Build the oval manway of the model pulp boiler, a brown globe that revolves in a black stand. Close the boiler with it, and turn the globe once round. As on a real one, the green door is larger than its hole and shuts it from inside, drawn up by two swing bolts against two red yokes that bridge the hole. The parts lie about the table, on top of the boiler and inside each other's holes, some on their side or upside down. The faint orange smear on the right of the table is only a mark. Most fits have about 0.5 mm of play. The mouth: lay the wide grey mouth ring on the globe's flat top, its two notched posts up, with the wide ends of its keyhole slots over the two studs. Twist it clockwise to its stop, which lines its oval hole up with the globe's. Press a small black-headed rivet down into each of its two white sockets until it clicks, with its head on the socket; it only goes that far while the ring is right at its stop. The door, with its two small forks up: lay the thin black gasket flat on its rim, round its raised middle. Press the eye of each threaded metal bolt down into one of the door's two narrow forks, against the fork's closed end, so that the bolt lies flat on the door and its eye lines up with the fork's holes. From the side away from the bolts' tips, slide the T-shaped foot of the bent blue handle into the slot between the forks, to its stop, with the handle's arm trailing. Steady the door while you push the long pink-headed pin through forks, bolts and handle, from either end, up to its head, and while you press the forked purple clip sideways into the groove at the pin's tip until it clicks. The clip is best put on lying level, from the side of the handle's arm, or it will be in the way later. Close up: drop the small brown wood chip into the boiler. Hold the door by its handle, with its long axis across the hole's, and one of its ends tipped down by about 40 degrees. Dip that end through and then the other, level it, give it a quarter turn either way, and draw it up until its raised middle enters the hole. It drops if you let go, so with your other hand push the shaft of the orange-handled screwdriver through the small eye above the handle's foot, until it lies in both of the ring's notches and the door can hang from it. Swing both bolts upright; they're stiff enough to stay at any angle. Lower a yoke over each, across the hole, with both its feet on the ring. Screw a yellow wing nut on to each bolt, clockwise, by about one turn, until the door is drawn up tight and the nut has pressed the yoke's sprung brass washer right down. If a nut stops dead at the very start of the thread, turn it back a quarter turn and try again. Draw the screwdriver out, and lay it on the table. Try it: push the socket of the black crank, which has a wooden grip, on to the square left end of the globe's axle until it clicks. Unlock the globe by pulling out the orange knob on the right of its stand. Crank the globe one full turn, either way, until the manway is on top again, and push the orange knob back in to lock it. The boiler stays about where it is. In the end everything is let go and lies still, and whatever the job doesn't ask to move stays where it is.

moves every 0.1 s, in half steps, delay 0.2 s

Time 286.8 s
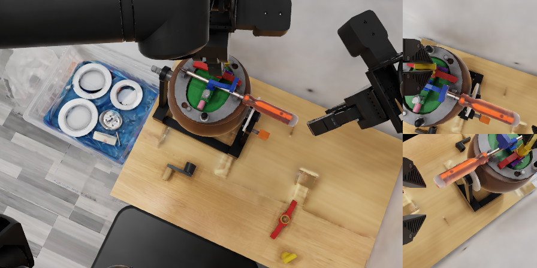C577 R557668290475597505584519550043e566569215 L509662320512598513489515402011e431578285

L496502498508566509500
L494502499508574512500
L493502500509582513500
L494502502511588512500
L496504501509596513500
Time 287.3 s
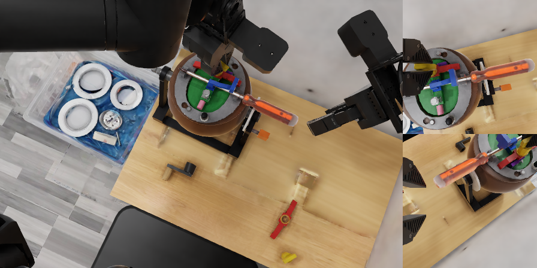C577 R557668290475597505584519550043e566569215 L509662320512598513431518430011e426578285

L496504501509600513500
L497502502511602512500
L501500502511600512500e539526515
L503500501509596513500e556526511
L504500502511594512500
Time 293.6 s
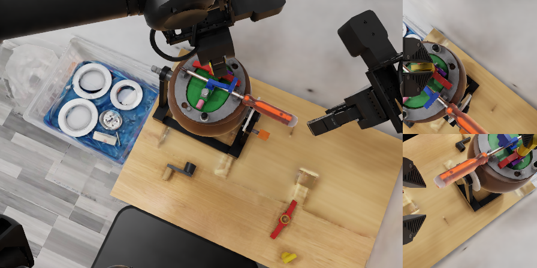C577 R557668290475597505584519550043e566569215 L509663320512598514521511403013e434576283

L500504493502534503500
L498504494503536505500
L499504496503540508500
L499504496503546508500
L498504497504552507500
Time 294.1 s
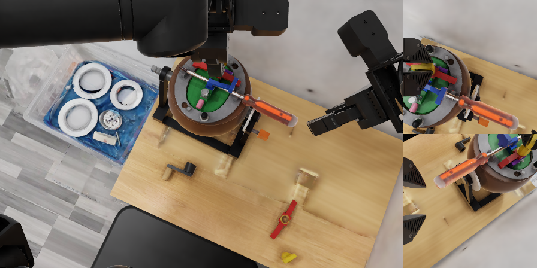C577 R557668290475597505584519550043e566569215 L509663320512598514492515401012e431577284

L496504498507562507500
L495504496507568510500
L495502496508576512500
L496502498509582513500
L496502498509592513500
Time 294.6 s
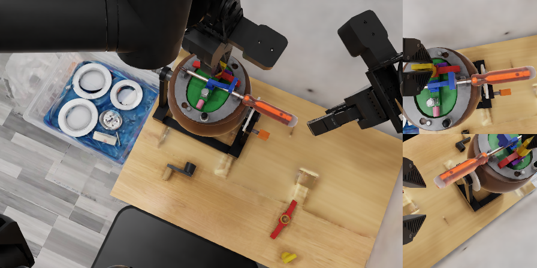C577 R557668290475597505584519550043e566569215 L509664320512598513442518420012e427577284

L499502498509598513500
L498502501511600512500
L501502502511600512500
L501500502509598513500e546528515
L501500502512596514500e560528510
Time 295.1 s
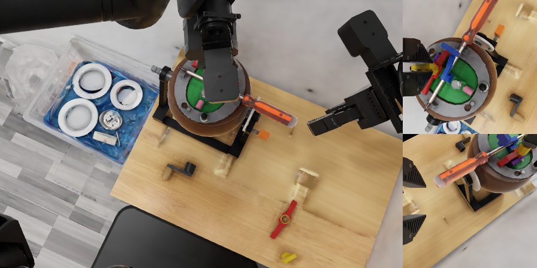C577 R557668290475597505584519550043e566569215 L508664320512598514401511506012e426582289

L502500503507556507500
L503500501501512502500
hold
hold
hold
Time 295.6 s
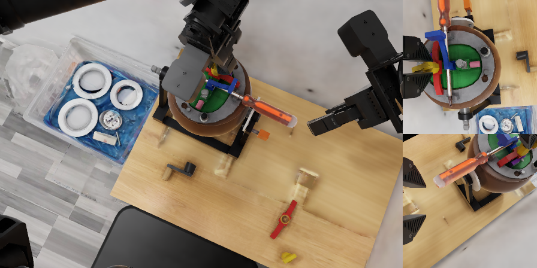C577 R557668290475597505584519550043e566569215 L508664320512598513416503555017e434587291

hold
L500500500500500500515
L500500500500500500515
L500500500500500500513
L500500500500500500506
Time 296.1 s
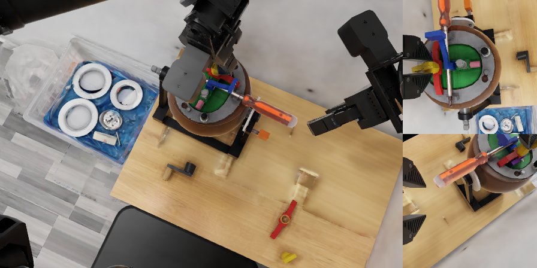C577 R557668290475597505584519550043e566569215 L508664320512598513416502555022e434587291

L500474500
L500450500
L502460506497464495500
L502486506493428490500
L491502504491410490500
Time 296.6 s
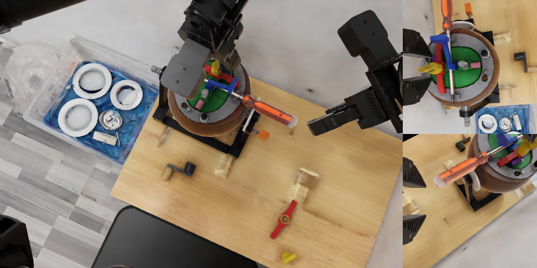C577 R557668290475597505584519550043e566569215 L509658320512599513414504550031e433585289

L490502499489406491500
L490500499489404491500
L491500501491404490500
L493498500491408490500
L494500499491414490500
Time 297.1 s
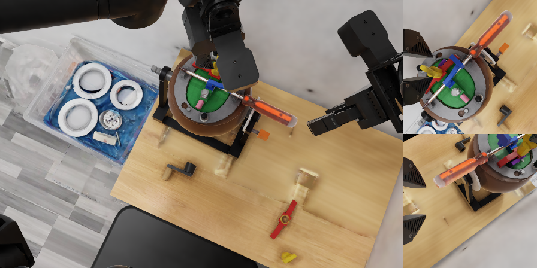C577 R557668290475597505584519550043e566569215 L509658320512599512404515477031e426577285

L497498499492420491500
L499496498492426491500
L503496501493432490500
L502496503494438492500
L518490476499470491500
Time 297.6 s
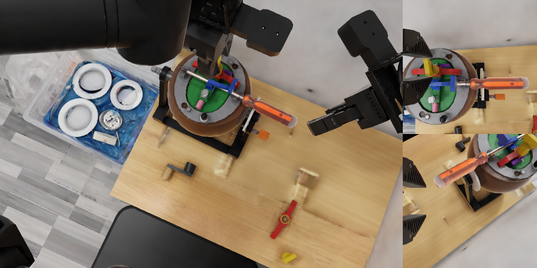C577 R557668290475597505584519550043e566569215 L508658320512599512458516411031e428572280

L534482453505498489500
L540478437507508488500
L524484460504504492500
L524484460504504492500
L531482450507506488500e490498499
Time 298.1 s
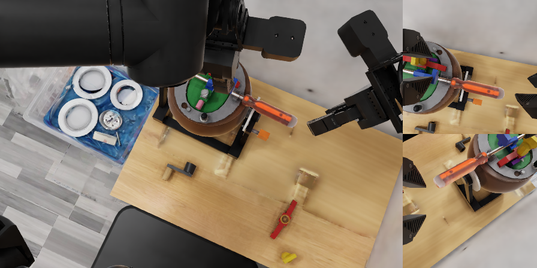C577 R557668290475597505584519550043e566569215 L514656311518597516476520405031e430570278

L538478438507508488500e492498498
L524486457502506492500
L525488459504506492500
L531484450505506489500
L539480435507508488500
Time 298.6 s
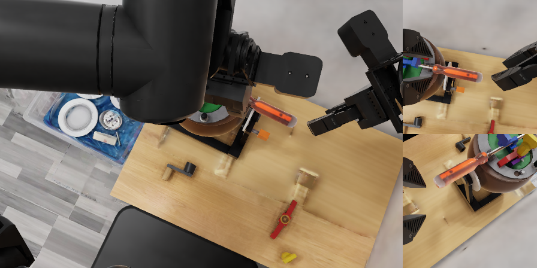C577 R557668290475597505584519550043e566569215 L521652300526595519474526407031e428569277

L524486460504504492500
L525492459502504492500
L533494449503504486500
L539494435502506484500
L523494458501504490500
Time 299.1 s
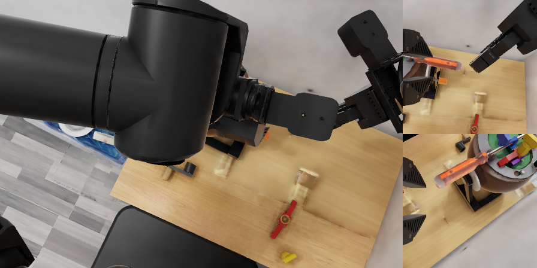C577 R557668290475597505584519550043e566569215 L528649288535591522473532409031e429567275

L519514463493498486500
L525534454485494478500e484534540
L518540459486494483500e487536542
L513548465481492482500
L512556468474490476500
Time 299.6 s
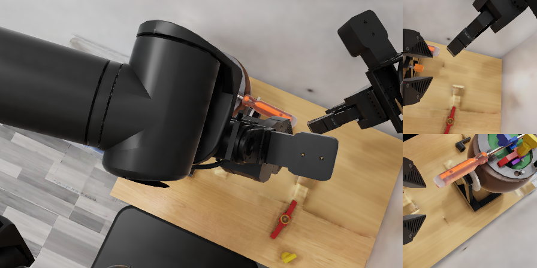C577 R557668290475597505584519550043e566569215 L535653276548586518479531407031e427570278

L501548480481494489500
L501550480481494489500
L510554479475488478500
L496552483481492489500
L498552479481492489500
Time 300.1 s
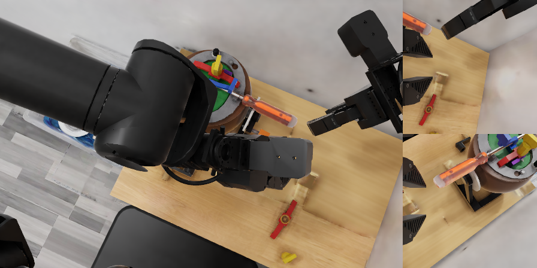C577 R557668290475597505584519550043e566569215 L539662271560579509489520403031e423581287

L511552481477488480500
L497552481479492490500
L498550479479492487500
L509554482475488478500
L495554482479492490500
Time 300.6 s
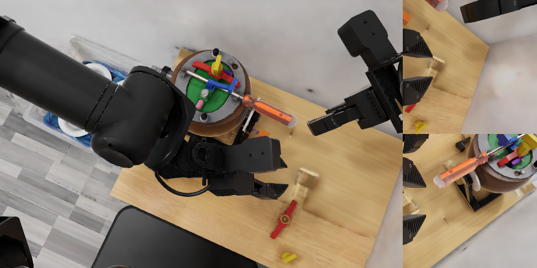C577 R557668290475597505584519550043e566569215 L540675266571570501500501400031e419599297

L498552479480492492500
L511552481478486481500
L497556481480490492500
L498554472482486498500
L510548469482478495500
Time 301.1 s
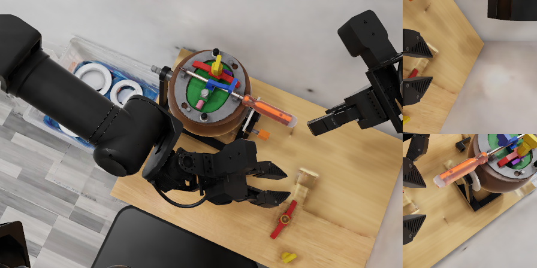C577 R557668290475597505584519550043e566569215 L541688261581559496507483402031e417618301

L504558459483482500500
L503548455490480509500
L507544449492472517500
L509530438496474522500
L507524442499476527500
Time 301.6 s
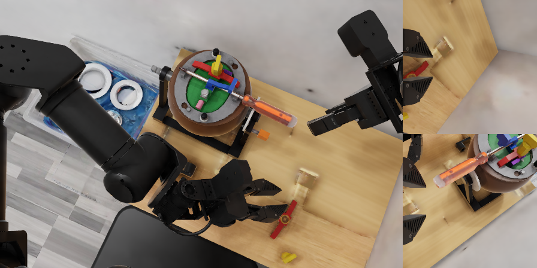C577 R557668290475597505584519550043e566569215 L543700254579561506528474407031e427633301

L510514447502478528500
L511516452502478525500
L512506471502488513500
L507516486499494506500
L503526498501494504500
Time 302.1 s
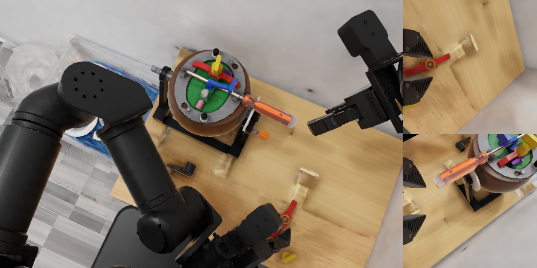C577 R557668290475597505584519550043e566569215 L544706241559577522551484416031e451641295

L500532493499496506500
L502526496501496504500
L502520499e503526491
L501516497499498503500e500526493
L500514500
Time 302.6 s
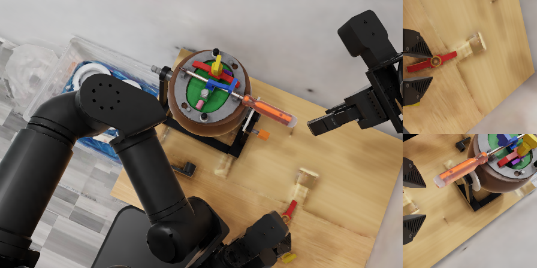C577 R557668290475597505584519550043e566569215 L544712239555580524555487417031e455645292

L503512501499496503500
L502514499
L501512497
L501508502
Le499512496
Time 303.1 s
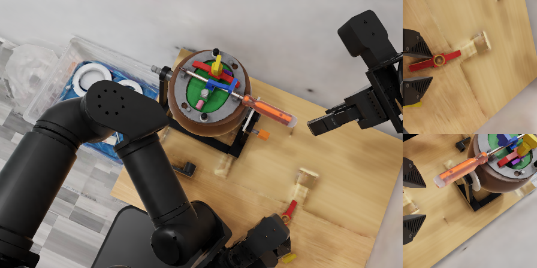C577 R557668290475597505584519550043e566569215 L544715238553581524556488418031e456649291

Le498512497
hold
L501500504
L501500504
L501500504
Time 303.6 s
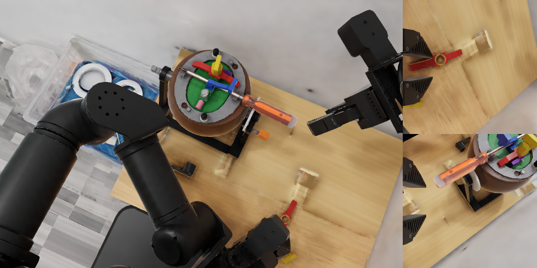C577 R557668290475597505584519550043e566569215 L545716238553581524556487418031e455650290

L501500504
L501502504
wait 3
L500510500
L500518500501498502500
L499520498
L501512497
L499510498e491518497
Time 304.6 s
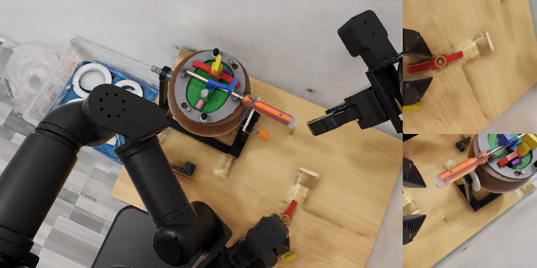C577 R557668290475597505584519550043e566569215 L545718239553581525557488419031e455651290

L501510497e489522495
L499514498
L500514500
L500512500
L499508498
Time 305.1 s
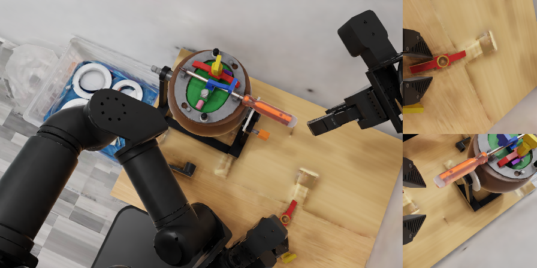C577 R557668290475597505584519550043e566569215 L545721238553581525557488419031e454655289

Le494508499
hold
hold
hold
hold
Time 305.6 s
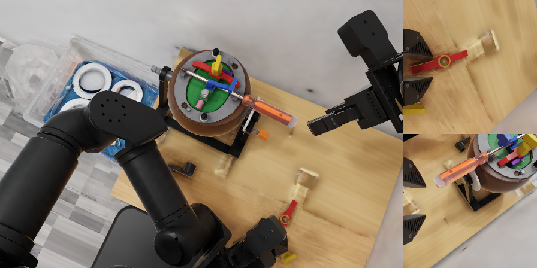C577 R557668290475597505584519550043e566569215 L545722238553581525557488419031e454656288

L498500501500500500469
L499500503500500500469
L500500500500500500477
L499500498500500500489
L499500498500500500489
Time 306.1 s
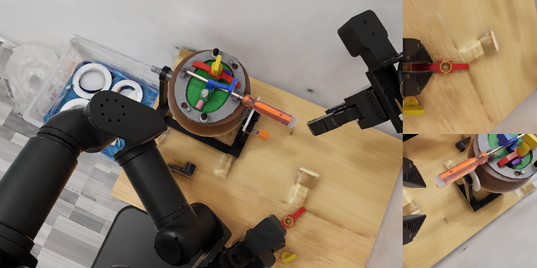C577 R557668290475597505584519550043e566569215 L545722239553581526557488419012e454656288

L499502498500500500489
L499482498
L499460498
L500442514498518494490
L498440533498534489490
L493438551501536490490
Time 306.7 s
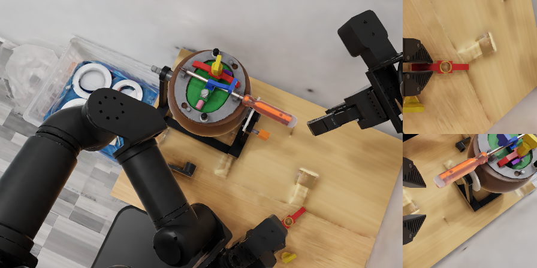C577 R557668290475597505584519550043e566569215 L544718238553581523555488418012e452653290

L494436545499538488490
L494434545499538488490
L491436547501538490490
L489434548504538488490
L488434554504536488490
